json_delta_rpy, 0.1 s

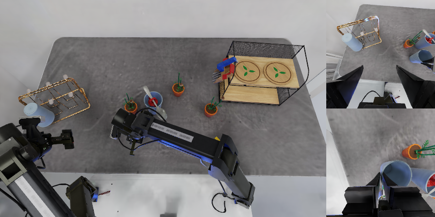R 226 125 104, 17 22 -96, 97 -20 12, 3. L 178 371 247, 57 6 -82, 10 -99 0, 90. Camera -7 2 887, 41 1 -91, 1 -100 -1

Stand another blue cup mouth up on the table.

{"right": {"position": {"x": 0.3, "y": 0.5, "z": 0.9}, "rotation": {"roll": 0.2, "pitch": -0.3, "yaw": 0.0}, "grip": 0.00}, "left": {"grip": 0.96}}
